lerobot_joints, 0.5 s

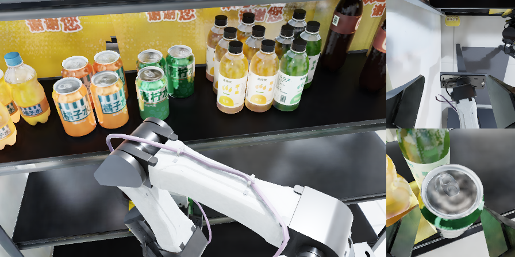R joints 51 180 59 85 67 33, 319 -74 -235, 92 -34 -22, -34 -94 1, 83. L joints 17 71 101 -93 7 14, 188 276 311, 46 1 -89, 2 -100 0, 87. Camera -164 -32 486, 72 -11 -69, -16 -99 0
{"right_j1.pos": 51.0, "right_j2.pos": 179.8, "right_j3.pos": 59.4, "right_j4.pos": 84.8, "right_j5.pos": 67.3, "right_j6.pos": 32.9, "right_grip.pos": 95, "left_j1.pos": 17.5, "left_j2.pos": 70.7, "left_j3.pos": 100.5, "left_j4.pos": -93.3, "left_j5.pos": 7.2, "left_j6.pos": 14.4, "left_grip.pos": 100}

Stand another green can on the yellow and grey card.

{"right_j1.pos": 62.3, "right_j2.pos": 173.5, "right_j3.pos": 56.5, "right_j4.pos": 58.3, "right_j5.pos": 74.9, "right_j6.pos": 57.2, "right_grip.pos": 95, "left_j1.pos": 17.5, "left_j2.pos": 70.7, "left_j3.pos": 100.5, "left_j4.pos": -93.3, "left_j5.pos": 7.2, "left_j6.pos": 14.4, "left_grip.pos": 100}
